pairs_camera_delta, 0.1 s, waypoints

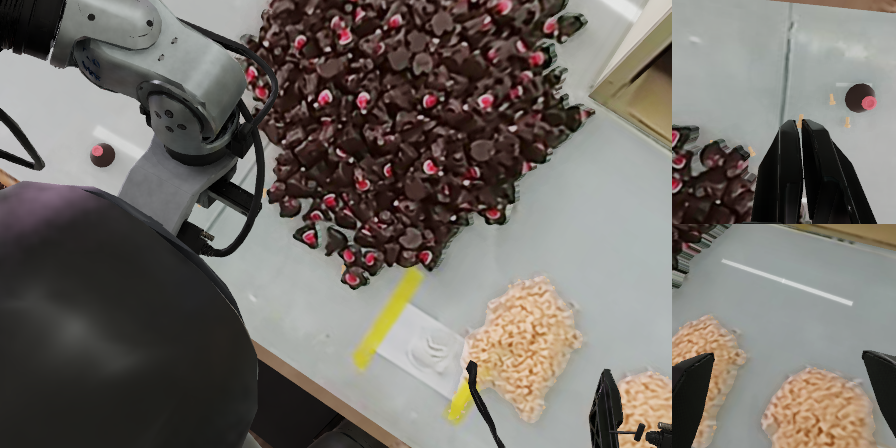R 246 129 594, 15 -68 71, 97 23 1, 82. L -111 -23 659, -13 37 92, -87 -48 7, 3. Camera 693, 0 -16 -99

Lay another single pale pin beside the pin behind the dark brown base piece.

R: position x=+0 y=+0 z=+0 grip=+1 | L: position x=-11 y=-16 z=+7 rotation rx=+0.0 ry=-0.2 rz=-0.4 grip=-3
